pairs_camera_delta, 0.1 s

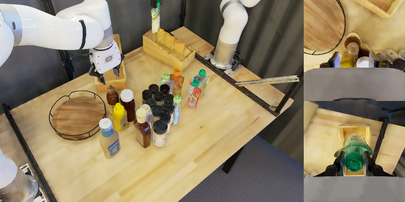R 22 -463 1159, 0 62 78, 65 -59 47, 30. L -162 -91 935, 1 62 78, 77 -50 39, 54. Camera 890, 0 -63 -78

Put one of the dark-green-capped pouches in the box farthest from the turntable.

R: position x=+2 y=+1 z=+4 rotation rx=-0.1 ry=+0.3 rz=-0.1 grip=-17 | L: position x=+0 y=+3 z=+3 rotation rx=-0.2 ry=-0.1 rz=+0.2 grip=+1
